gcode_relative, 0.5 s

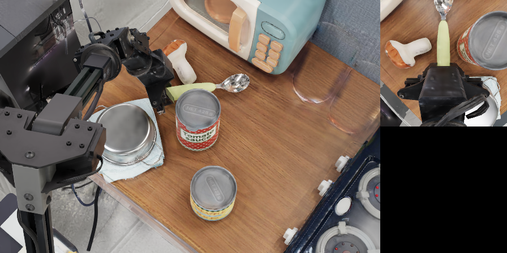R 342 139 38, 25 -23 -94, -63 -78 2, 20. Camera 39 -178 852, 32 28 -91, 65 -76 0

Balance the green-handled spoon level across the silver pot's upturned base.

G91 G1 X-72.7 Y4.3 Z40.2 A0.1 B0.1 C22.5 S4.2
